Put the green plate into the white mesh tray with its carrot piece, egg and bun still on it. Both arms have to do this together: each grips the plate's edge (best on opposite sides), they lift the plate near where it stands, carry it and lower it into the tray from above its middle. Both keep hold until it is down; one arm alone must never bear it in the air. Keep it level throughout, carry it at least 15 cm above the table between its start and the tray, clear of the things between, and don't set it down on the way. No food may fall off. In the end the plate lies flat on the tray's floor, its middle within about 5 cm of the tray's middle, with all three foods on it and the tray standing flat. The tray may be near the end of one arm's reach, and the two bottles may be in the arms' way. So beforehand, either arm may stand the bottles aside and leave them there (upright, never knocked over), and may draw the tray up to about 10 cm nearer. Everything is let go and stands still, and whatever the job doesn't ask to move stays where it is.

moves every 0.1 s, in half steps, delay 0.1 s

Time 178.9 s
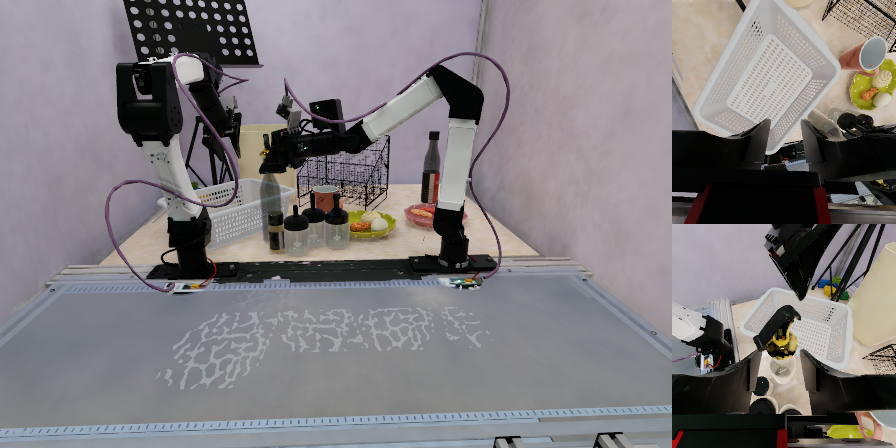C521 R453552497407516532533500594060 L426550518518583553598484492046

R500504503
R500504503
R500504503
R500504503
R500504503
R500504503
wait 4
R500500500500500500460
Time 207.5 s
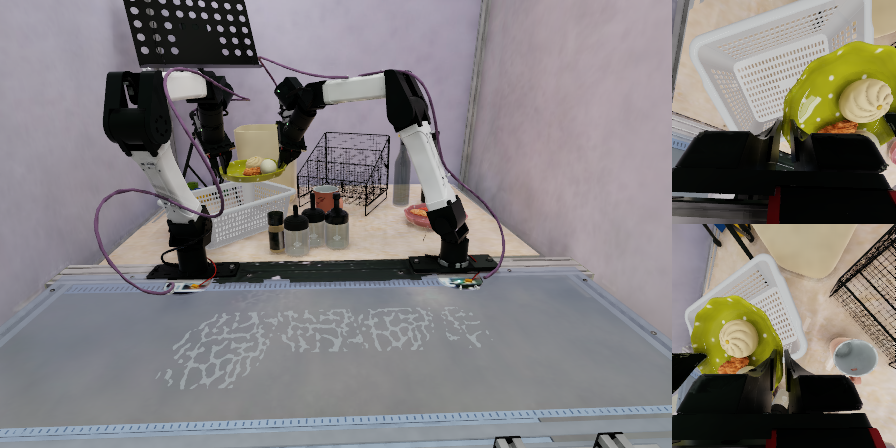C521 R456560536452570553587527542009 L418561512482584551585487551012

R463484496507482493491 L467486506508504500490
R472482494507484493491 L474486505508504500490
R476480492507484493491 L477484505510506499490
R472478494509484495491 L474482505510504502490
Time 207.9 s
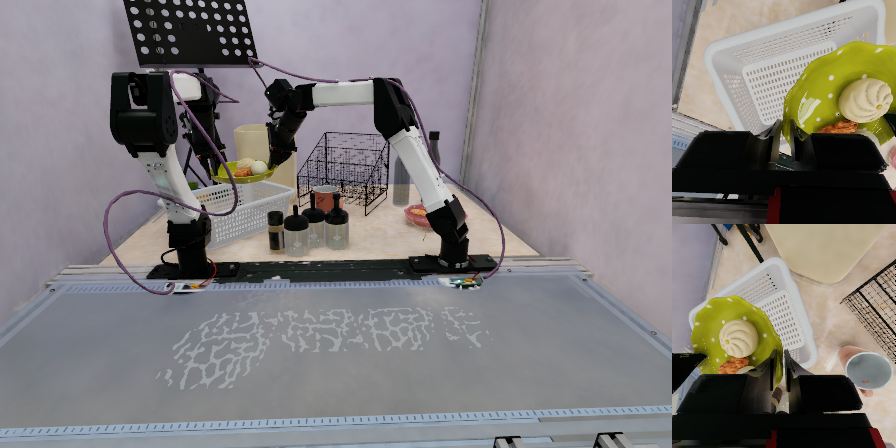C521 R450561537451571551585527544009 L412562512481584550583486554012

R472480494509484495491 L473482506510504502490
R480480491509484495491 L481482507510504502490
R482478492509486495491 L484482507510506502490
R483480494509486495491 L484482507510506502490
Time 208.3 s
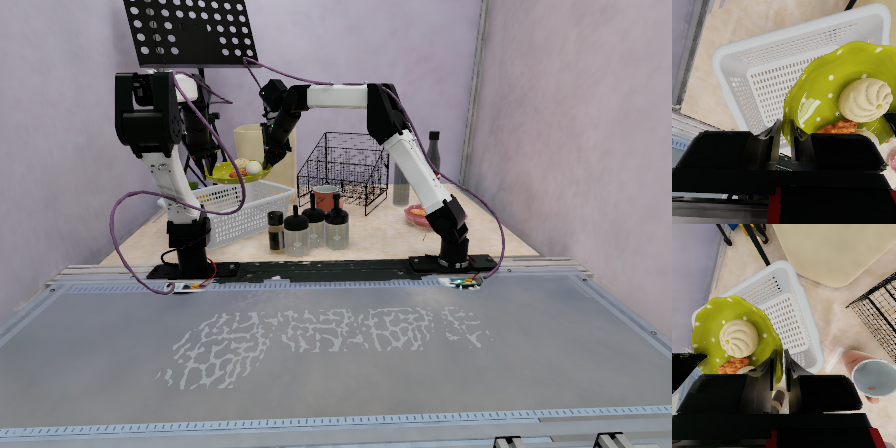C521 R446561538450571550585527546009 L409563512481584550583486555011

R480480494509484495491 L481482507510504502490
R480480494509484495491 L481482507510504502490
R486480491507486496491 L487482507510506502490
R493480490509486495491 L493480507510506502490
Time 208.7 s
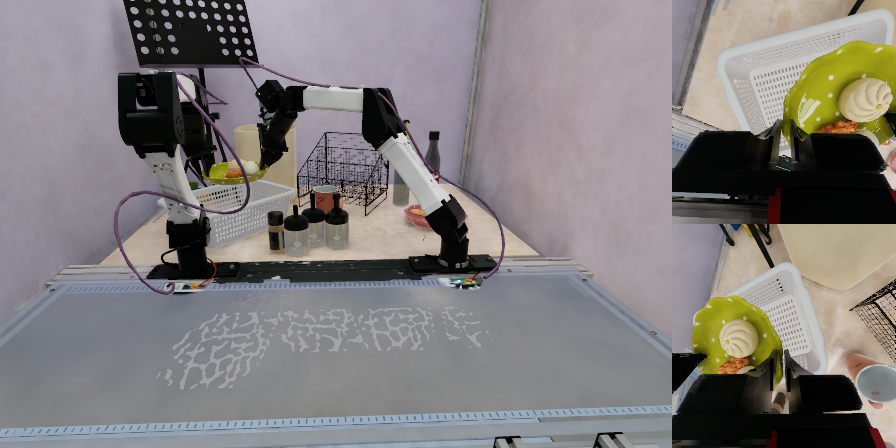C521 R443562538449571549584527547009 L406563512481584550582486556011

R497478489509488495491 L498480507508508503490
R499478490507488496491 L498478507510506504490
R499478490507488496491 L498478507510506504490
R499478490509488495491 L498478507510506504490
R499478490509488495491 L496478507510506504490
R499478490507488496491 L496478507510506504490
R499478490509488495491 L497480506508506503490
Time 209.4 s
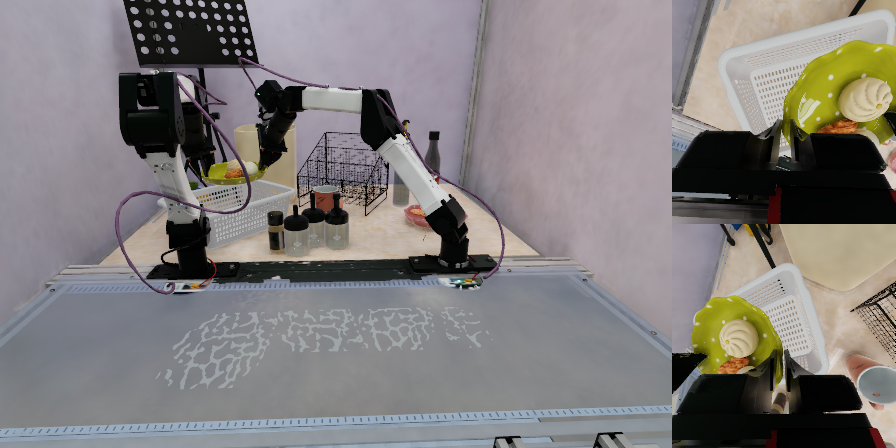C521 R442562538449571549584527547009 L406563512481584550582486556011

R499478490509488495491 L498480507508506503490
R499478490509488495491 L498480507508506503490
R499478490509488495491 L498480507508506503490
R499478490509488495491 L498480507508506503490
R499480490507488496491 L498480507508504503490
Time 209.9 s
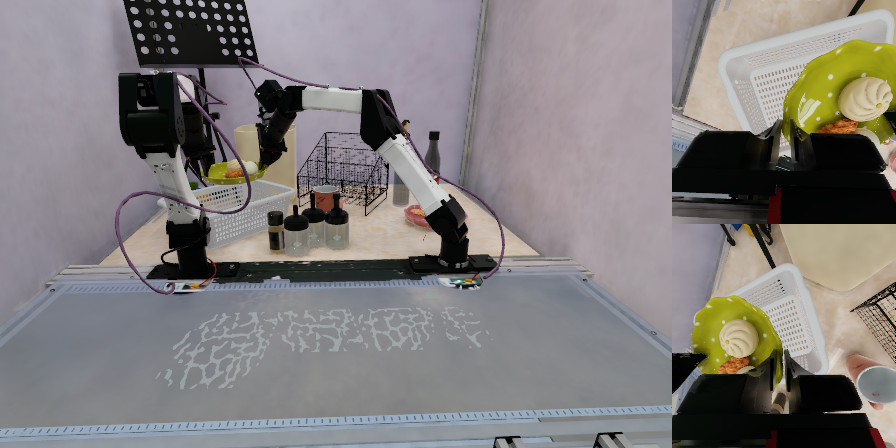C521 R442561538449571549584527547009 L406563512481584551582485555011

R499484490507490496491 L496482507508504503490
R499490490504490496491 L494486508506502503490
R499494490503492497491 L496488510506502503490
R499494490503492497491 L496490510
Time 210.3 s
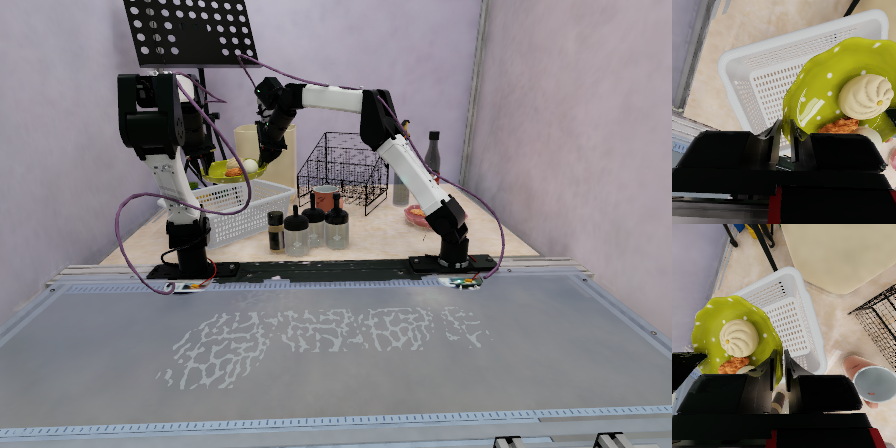C521 R442560538449570550583526549009 L406562511482583552583485553011

R499496490503492497491 L494488508
R499496490503492497491 L494488508
R499496490503492497491 L494490508
R499496490503492497491 L494488508
R499496490503492497491 L494488508
R499496490503494497491 L494490508
R499498490503494497491 L493488510
R493512496501496499491 L491508505501500501490
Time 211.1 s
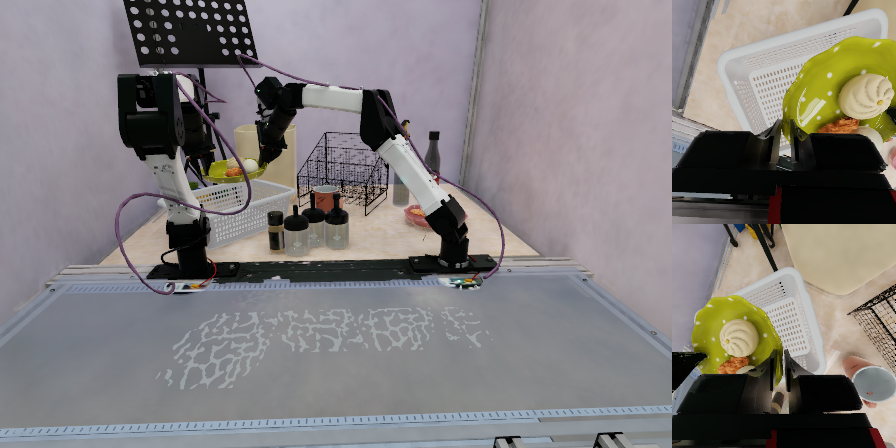C521 R443559538449570550583525550009 L406562511482583552583485553011

R487528504500500500491 L489528500500498500490
R482552504497498500491 L482550501497498500490
R473576504494498503491 L476566501
R472590505491500505491 L472574502491498505490
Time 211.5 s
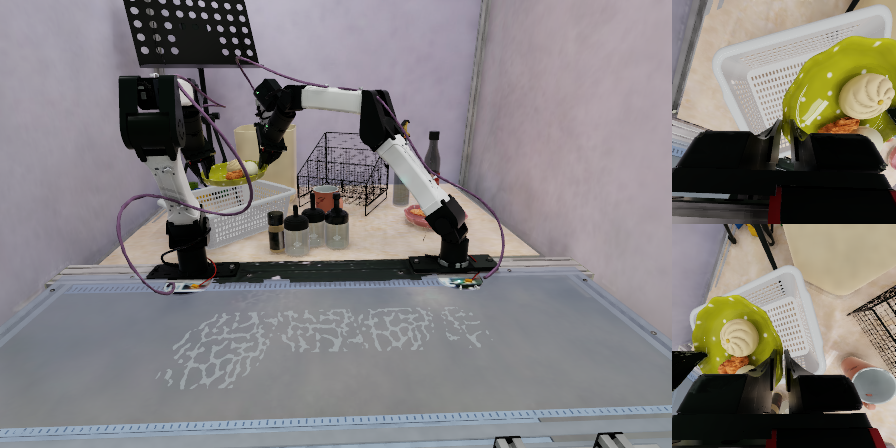C521 R442562538449571549583523551009 L406566511484584552583483553011

R473594506490500507491 L474574505491498508490
R477592508490502507491 L477572508491498508490
R481594509488502508491 L479572509491500508490
R483598511490504510491 L480574511493498510490
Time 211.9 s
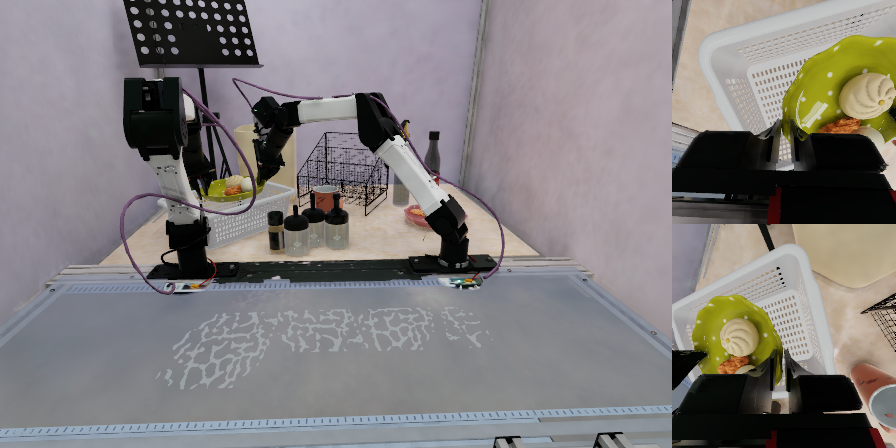C521 R440574538449573546582524552009 L405577510484586548582485555011

R484598509488504511491 L480572511496498510490
R484592509491504511491 L483568511497498508490
R486582511493504510491 L483562511500498508490
R488560511496504510491 L484542512503498509490
